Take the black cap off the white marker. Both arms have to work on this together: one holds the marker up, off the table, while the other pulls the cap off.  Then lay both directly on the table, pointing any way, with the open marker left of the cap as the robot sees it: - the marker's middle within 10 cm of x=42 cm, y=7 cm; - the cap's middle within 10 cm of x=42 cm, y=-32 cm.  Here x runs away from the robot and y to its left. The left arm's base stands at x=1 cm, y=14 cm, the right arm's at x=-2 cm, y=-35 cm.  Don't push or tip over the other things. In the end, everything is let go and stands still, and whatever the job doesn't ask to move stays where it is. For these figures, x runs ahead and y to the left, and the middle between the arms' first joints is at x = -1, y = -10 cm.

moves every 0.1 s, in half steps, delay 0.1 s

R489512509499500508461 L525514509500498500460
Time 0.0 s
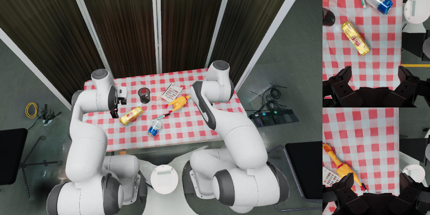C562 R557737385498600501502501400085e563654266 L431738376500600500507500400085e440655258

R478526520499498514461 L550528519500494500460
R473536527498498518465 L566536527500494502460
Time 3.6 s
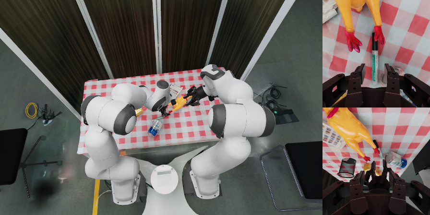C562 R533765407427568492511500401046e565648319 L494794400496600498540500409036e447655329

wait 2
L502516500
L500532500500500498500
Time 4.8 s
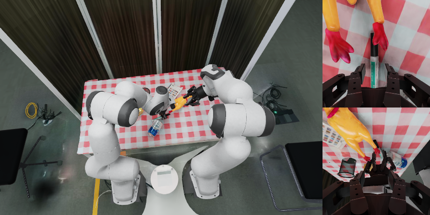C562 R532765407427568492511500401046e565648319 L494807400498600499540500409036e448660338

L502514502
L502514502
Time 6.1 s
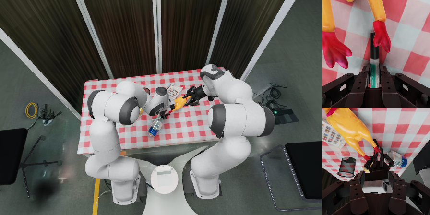C562 R530766407427568492511500401046e564648319 L493809401498600499537500407015e448661340

R430516493500502496500 L459444504500528500490
R444512494 L470456499500524500490
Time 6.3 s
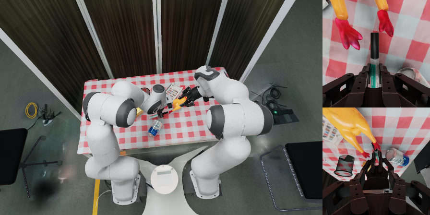C562 R523767406427568491511499401046e563648319 L489803402498600500529500404015e445658335

R446512495 L478448498498520500490
R444516494500502498500 L484438498498520498490
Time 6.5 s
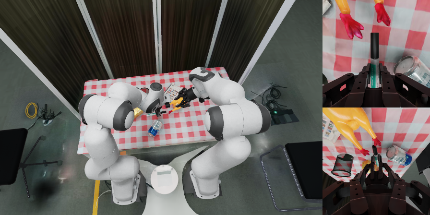C562 R517768405428569492511499401046e561648319 L486799402498600500521501402015e444655331

R440522494 L484428500498520498490
R442528494 L488436497500512500490
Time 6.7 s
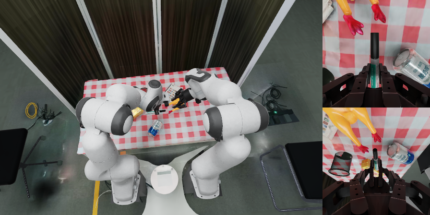C562 R511770404428569492511499401046e560648320 L484792402498600500514500401014e444653325

R452528495 L495448493498502500487
R462528498502500498500 L498456496498500500487
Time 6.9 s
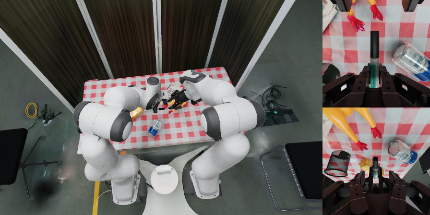C562 R505773404428569492510499401046e557649322 L483786402498600500511500401013e444650319

R468520499 L496464498498500500487
R474516499 L498482498
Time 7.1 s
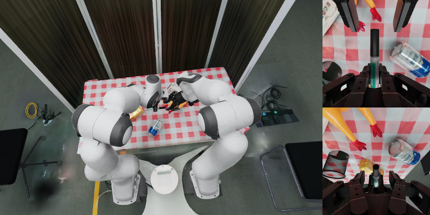C562 R501775403429570492511499401046e555649324 L483781402498600500511500401013e444649316

R482516498 L500496496
R486516501
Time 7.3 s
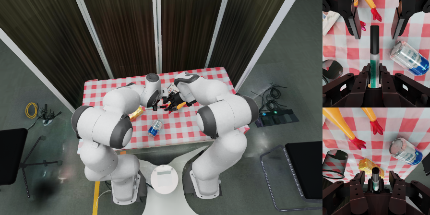C562 R498777403429570492511500401046e554650325 L483780402498600500511500401014e445649314

R488512501
R490510501
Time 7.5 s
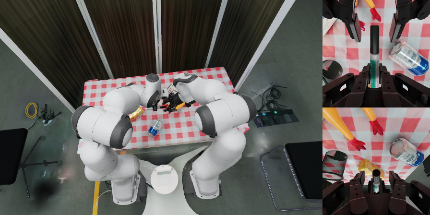C562 R497778403429570492511500401046e553650326 L483780402498600499511500401014e445649314

R490512499
R490512499
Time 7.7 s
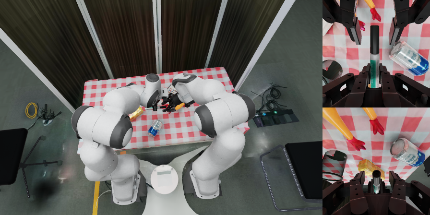C562 R496779403429570492511500401046e552651327 L483780402498600499511500401014e445649314

R490510501
R494504501
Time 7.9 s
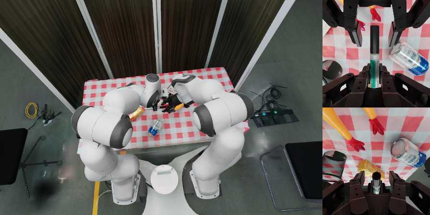C562 R495781403429570492511500401046e552651328 L483780402498600499511500401014e445649314

hold
hold
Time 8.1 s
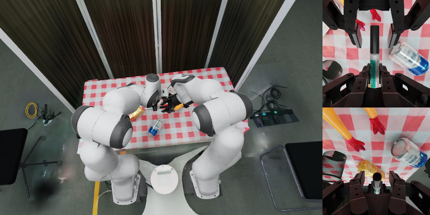C562 R494781403429570492511500401046e551651328 L483780402498600499511500401014e445649314

hold
R508492501500502500488
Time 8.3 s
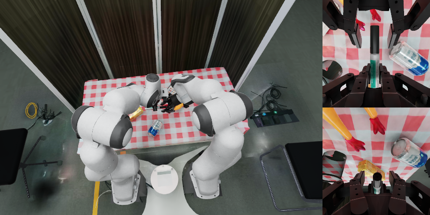C562 R494781403429570492511500401046e551651328 L483780402498600499511500401014e445649314

R516482502500502502488
R514484499500500502460
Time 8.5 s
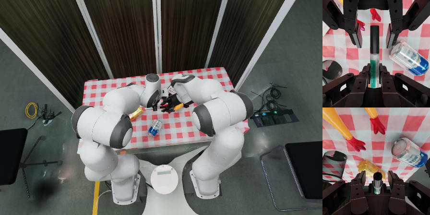C562 R495780403428570493510500400038e552651327 L483780402498600499511500401014e445649314

R508494497500498500466
R502504496498498498467
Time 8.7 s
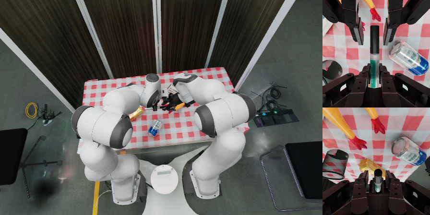C562 R496778403428569493510500400028e553650326 L483780402498600499511500401014e445649314

R502502498500500498476
R504500500500500500485
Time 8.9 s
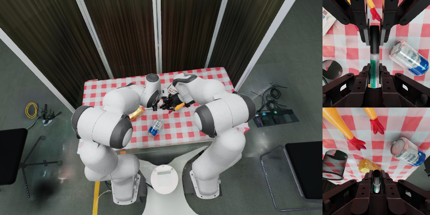C562 R496779403428569493510500401014e553650326 L483780402498600499511500401014e445649314

R504500500500500500487
R518500502500500500487
R532500503500500500487
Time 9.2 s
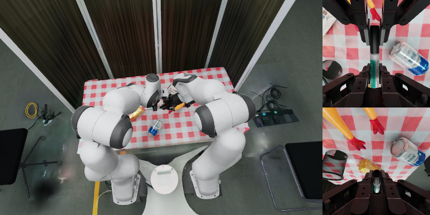C562 R496779403428569492510500401014e553650326 L483780402498600499511500401014e445649314

R530500503
R526498503
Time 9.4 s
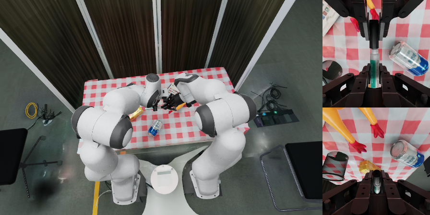C562 R500779404428569493510500400014e554650326 L483780402498600499511500401014e445649314

R516498498
R522498500
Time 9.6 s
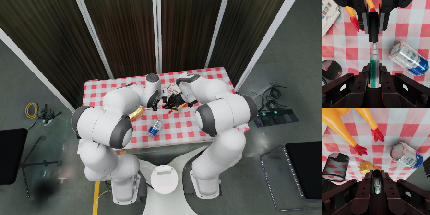C562 R502779404428569493510500401014e554650326 L483780402498600499511499401014e445649314

R522498498
R518498498
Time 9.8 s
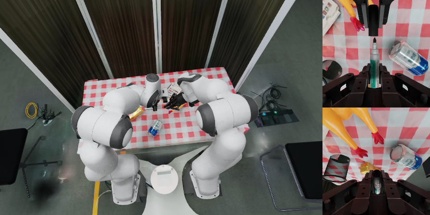C562 R504779404428569493510500400014e555650326 L483780402498600499511499401014e445649314

R516500498
R516498500
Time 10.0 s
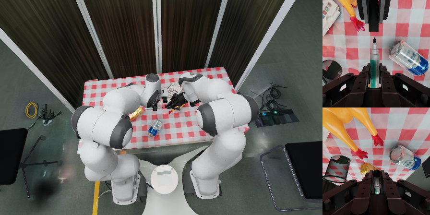C562 R505779404428569493510500400014e555650326 L483780402498600499511499401014e445649314

R516498500
R510498499
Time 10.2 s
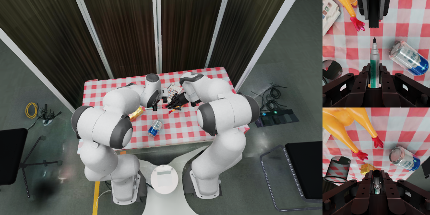C562 R507779404428569493510500400014e556650326 L483780402498600499511500401014e445649314

R504498498
hold
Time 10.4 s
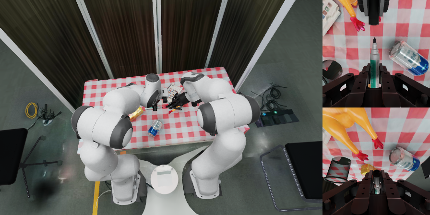C562 R508779404428569493510500400014e556650326 L483780402498600499511500401014e445649314

hold
hold
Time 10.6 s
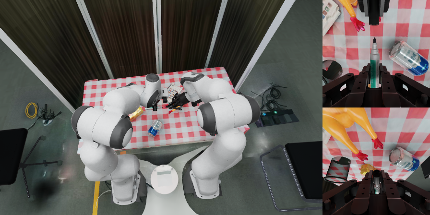C562 R507779404428569493510500401014e556650326 L483780402498600499511500401014e445649314

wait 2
R530506501500500496490 L477506486
R560512504501500492490 L455512471
